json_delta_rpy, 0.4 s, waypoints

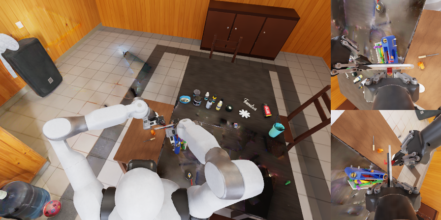R 470 -132 293, 63 15 -76, 70 32 64, 15. L 485 -71 273, 26 -45 -85, 2 89 -46, 16. Camera -119 -62 1162, 63 -1 -77, 1 -100 2

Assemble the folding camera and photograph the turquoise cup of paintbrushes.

{"right": {"position": {"x": -25.7, "y": -7.2, "z": 31.8}, "rotation": {"roll": 0.0, "pitch": -0.1, "yaw": 0.0}, "grip": 0.30}, "left": {"position": {"x": 0.1, "y": -0.5, "z": -0.1}, "grip": 0.00}}
